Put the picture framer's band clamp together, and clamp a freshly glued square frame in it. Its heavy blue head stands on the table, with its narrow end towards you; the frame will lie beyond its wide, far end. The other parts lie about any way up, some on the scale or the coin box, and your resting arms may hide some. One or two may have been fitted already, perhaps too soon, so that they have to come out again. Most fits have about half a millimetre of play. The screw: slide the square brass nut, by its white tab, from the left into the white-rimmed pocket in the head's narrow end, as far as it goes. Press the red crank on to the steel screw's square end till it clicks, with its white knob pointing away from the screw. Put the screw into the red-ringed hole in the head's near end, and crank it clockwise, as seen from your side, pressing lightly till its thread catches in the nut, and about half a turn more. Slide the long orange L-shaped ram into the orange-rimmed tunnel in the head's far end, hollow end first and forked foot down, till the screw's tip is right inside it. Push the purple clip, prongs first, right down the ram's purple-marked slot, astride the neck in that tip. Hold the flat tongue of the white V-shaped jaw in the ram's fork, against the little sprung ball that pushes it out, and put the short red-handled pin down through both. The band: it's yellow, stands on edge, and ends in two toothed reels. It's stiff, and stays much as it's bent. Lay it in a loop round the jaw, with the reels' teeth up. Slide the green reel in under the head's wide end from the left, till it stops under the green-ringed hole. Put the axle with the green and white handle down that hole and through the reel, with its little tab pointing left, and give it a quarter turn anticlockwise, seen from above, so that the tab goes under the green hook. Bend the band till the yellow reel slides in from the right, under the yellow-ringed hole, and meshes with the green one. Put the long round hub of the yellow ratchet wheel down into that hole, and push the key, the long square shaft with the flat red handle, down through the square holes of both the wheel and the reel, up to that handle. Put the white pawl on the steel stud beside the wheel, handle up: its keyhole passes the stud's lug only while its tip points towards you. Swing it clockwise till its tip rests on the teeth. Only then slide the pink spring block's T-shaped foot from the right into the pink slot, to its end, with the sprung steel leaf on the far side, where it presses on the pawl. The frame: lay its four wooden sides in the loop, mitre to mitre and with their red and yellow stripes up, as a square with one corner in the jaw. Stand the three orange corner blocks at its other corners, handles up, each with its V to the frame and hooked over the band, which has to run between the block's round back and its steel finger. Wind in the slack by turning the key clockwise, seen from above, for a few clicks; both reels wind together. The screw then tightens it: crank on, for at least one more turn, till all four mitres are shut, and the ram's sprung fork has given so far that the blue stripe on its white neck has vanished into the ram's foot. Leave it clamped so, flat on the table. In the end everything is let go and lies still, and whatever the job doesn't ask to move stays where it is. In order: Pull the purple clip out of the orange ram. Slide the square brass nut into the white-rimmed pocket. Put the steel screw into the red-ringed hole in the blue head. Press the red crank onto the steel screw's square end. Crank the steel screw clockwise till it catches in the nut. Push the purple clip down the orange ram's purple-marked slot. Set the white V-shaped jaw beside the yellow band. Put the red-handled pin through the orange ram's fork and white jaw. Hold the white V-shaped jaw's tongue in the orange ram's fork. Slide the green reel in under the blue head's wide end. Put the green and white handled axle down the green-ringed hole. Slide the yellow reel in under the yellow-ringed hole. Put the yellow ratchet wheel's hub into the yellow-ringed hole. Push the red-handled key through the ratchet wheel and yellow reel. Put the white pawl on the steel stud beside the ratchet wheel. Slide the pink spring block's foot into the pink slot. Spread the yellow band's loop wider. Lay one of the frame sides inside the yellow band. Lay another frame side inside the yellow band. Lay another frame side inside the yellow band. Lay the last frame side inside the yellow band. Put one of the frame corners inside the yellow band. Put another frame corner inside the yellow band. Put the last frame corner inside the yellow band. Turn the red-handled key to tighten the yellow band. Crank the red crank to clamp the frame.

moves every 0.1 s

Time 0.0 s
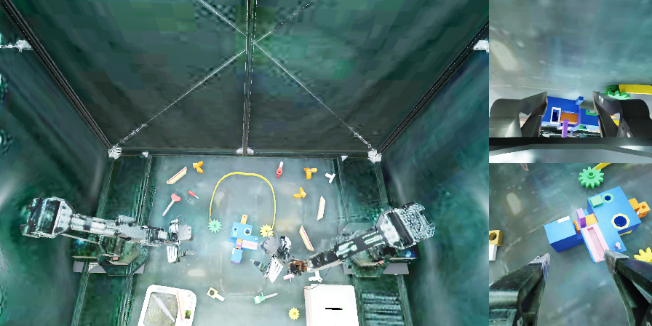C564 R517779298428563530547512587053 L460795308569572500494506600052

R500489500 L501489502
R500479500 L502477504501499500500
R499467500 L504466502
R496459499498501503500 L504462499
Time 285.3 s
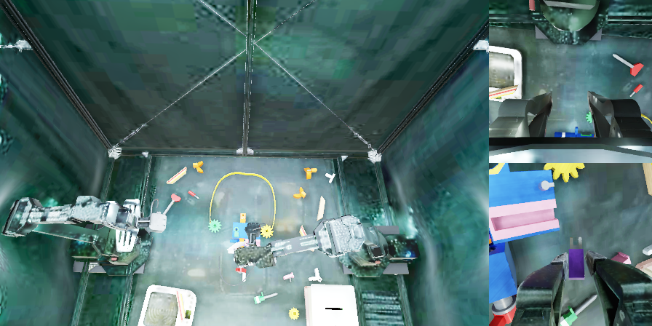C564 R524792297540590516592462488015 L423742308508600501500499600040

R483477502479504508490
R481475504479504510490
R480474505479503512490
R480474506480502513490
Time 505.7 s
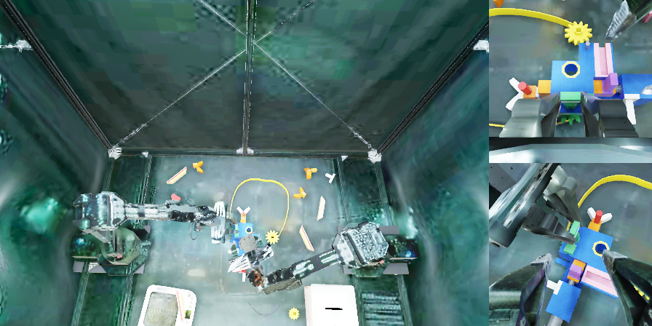C564 R504776310470557576593499537049 L500789322561579497495500400021

L498501506
L498500506
L498500506
L498500506
L498500506
L498500506
L498501505
L498501505
L498500505
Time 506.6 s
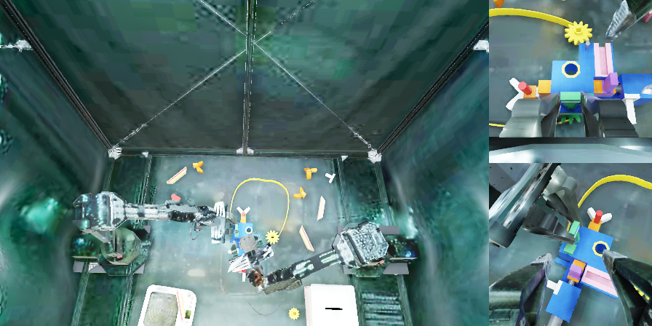C564 R504776310470557576593499537049 L500789322561579497495501400021

L498500505
L499500505
L499500503
L500500501
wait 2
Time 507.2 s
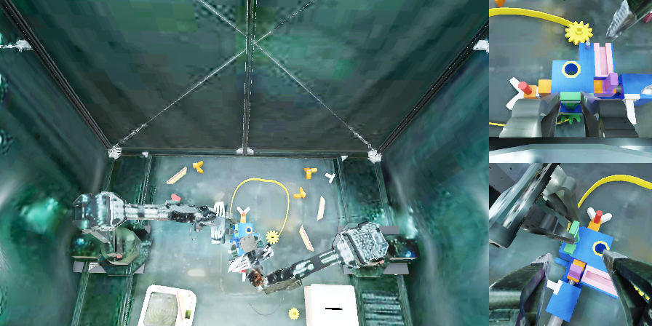C564 R504776310470557576593499537049 L500789322561579498495501400021

hold
hold
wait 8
L500499501500500500514
L500499501500500500513
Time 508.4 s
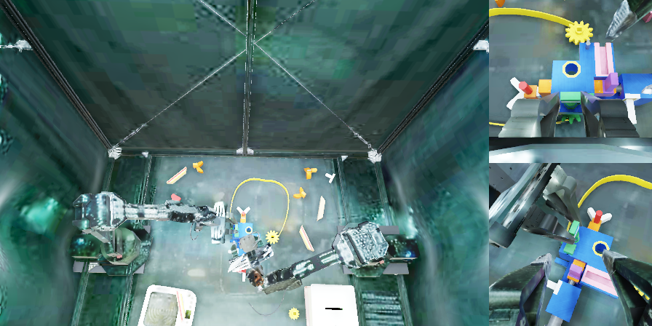C564 R504776310470557576593499537049 L500789323561579498496501400027

L499501500500500500511
L500500496
L501500495
L501500495
L500500495
L501500495
L501500495
L501500495
L501500495
L501500495
L500500496
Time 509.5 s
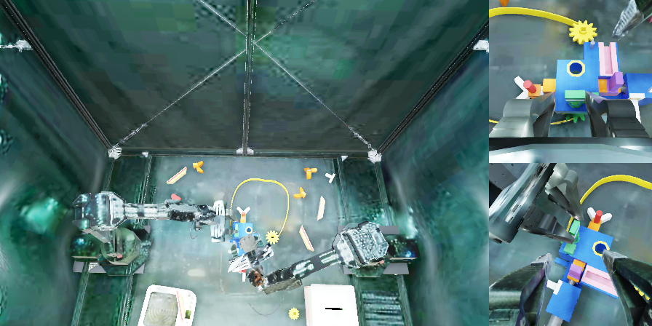C564 R504776310470557576593499537049 L500789324561579499496502400033

L500500496
L500500496
L500500496
L500500496
L501500497
L501500497
L500500497
L500500497
L500500497
L500500497
L500500497
L501499497
L501499497
R504499504498499495500 L498489497
R508498507497497489500 L496477497
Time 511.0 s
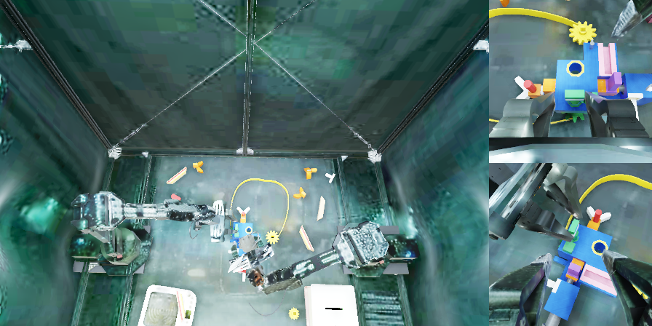C564 R505776309471559575592496539049 L499787324561579499497501400033

R511496511496496485500 L493472495501504500500
R514496515495495483500 L494470494503507500500
R515497516494494482494 L494474492506511501500
R516498515493494482494 L493477489508515501500
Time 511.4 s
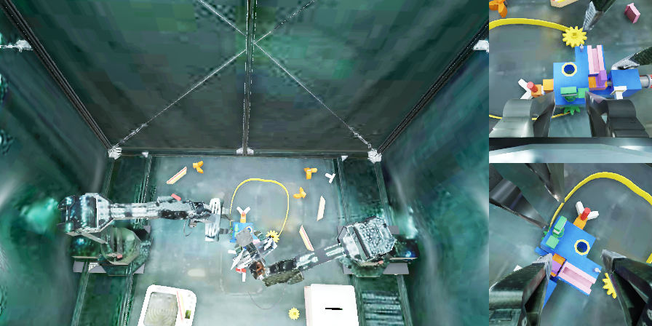C564 R509774313478568570585479548046 L495779322560580497487505401033

R516501513492493483495 L492480487510518501500
R516502511491492484500 L492483485510520502500
R516503510491491485500 L492484485510520502500
R516503510491490485500 L491485485510520501500
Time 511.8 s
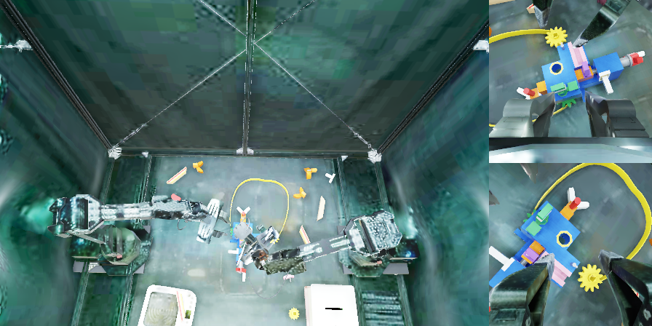C564 R515774315484578561572467561043 L491774317556583493464516408033

R516504508490490486500 L491485487510520501500
R516505507490489487500 L491486487510520501500
R515506506489489488500 L490486488510520501500
R514506505489488489500 L489486488510520501500
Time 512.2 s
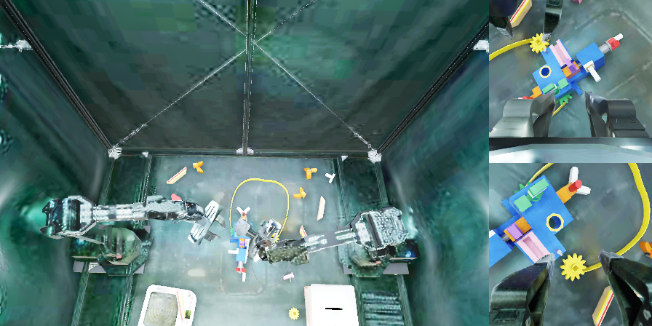C564 R519775317489585551557464574043 L487770314553584490445525420033

R514507505488487490494 L489487489510519501500
R514507504488487490494 L489487489510519501500
R513507502488487492500 L489488490510520501500
R512508501488486493500 L488488490510520501500
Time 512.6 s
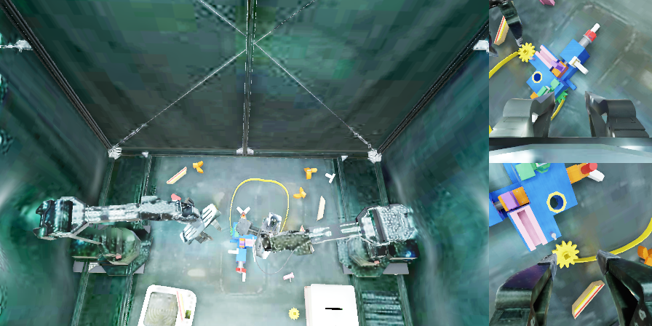C564 R525777317492593536534469588038 L481766311548587488426533441033

R511509500487485494500 L487488491510520501500
R510509500487485495500 L487489491510520501500
R510510500487486497500 L487489492510520501500
R509510499487485498500 L487489492510521501500
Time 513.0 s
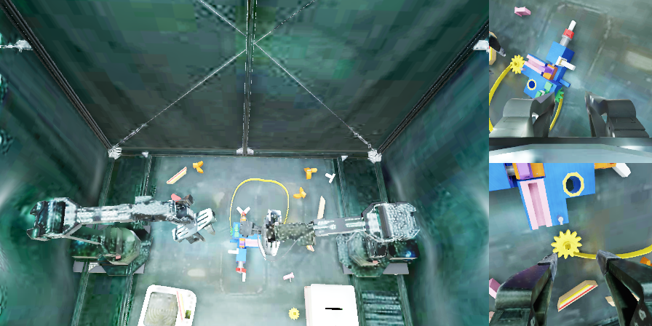C564 R528779317492597523515478596038 L476764308544589487415536461033

R508510499488486500494 L487489494509519501500
R507510499490489500494 L489490495508516501500
R505508499492491501500 L492492495506513501500
R502506500494495501500 L497495497504509500500
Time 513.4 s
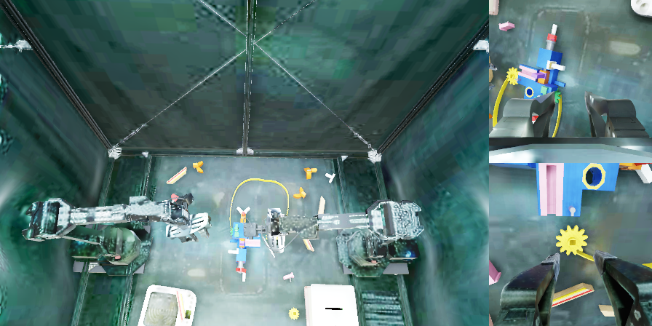C564 R531782316489599510496489599032 L470761306540591486409538484033

R502506500495497501500 L498495497503508500500
R502506500495496501500 L497495497504508500500
R502507500495495502500 L496495497504509501500
R501507501494495502500 L496495497504509500500
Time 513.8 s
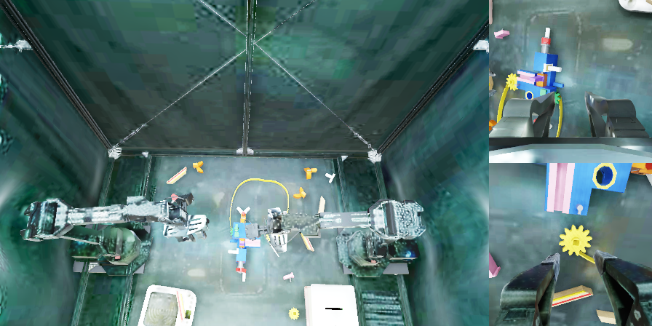C564 R531783315487599505488494599032 L468760306538591486408538494033

R502507501494495502500 L497495498504509500500
R501505501496498501500 L499496498503506500500
R500504501 L501497499502503501500
R499503501 L503498499
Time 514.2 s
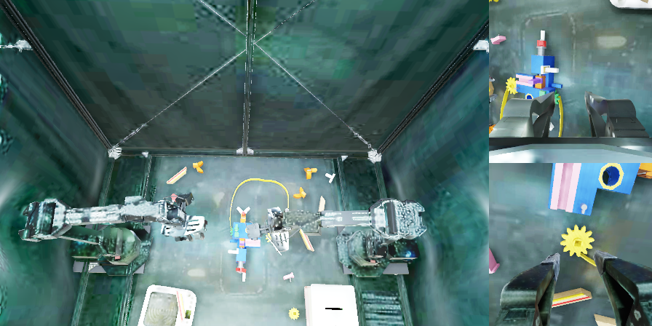C564 R532783315486599501484496599032 L466759306537592486407537499033

R499503502 L504498499
R499503502 L504499499
R499503502 L504499499
R499503502 L504499499
R499503502 L504499499
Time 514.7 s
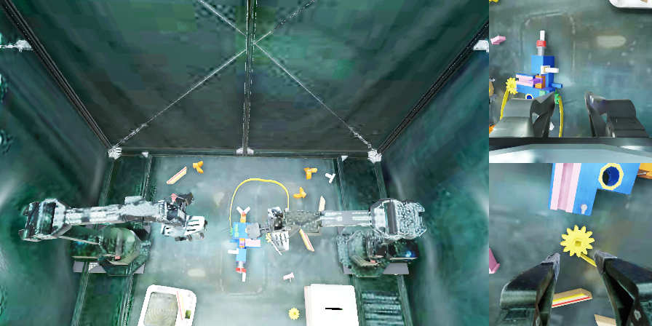C564 R532783315486599501484497599032 L466759306537592486407537500033

R499503501 L504499499
R499503500 L504499499
R500503500 L504499499
R500503500 L503501499
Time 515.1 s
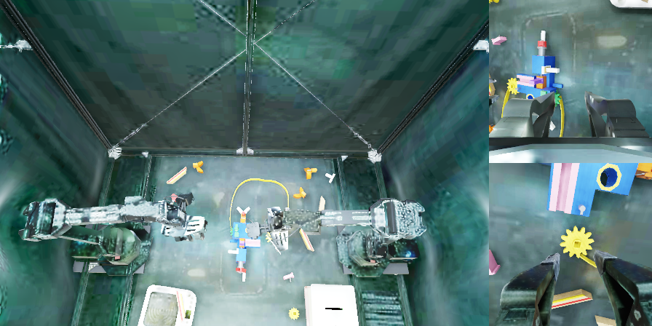C564 R532783315485599501485497599032 L467758305537592487407538500033

R500503500 L503500500
R500503500 L503500500
R500503500 L503500500
R500503500 L503501500
R500503500 L503501500
R500503500 L503501500
L503501500
L503501500
